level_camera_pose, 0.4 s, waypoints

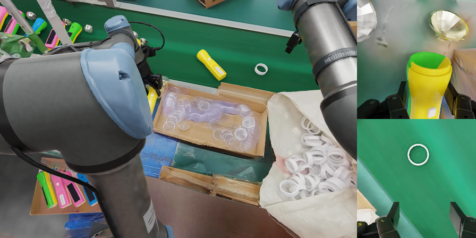R 443 588 588, 0 100 0, 72 0 69, 64. L -102 743 471, 30 92 -24, 93 -34 -16, 50. Camera 768, 1 90 43, 100 -1 0
R611647397500600500572500569064 L475686368530592476593466484050

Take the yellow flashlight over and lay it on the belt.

R608647396499600501572500569064 L473681369530592476593466484010
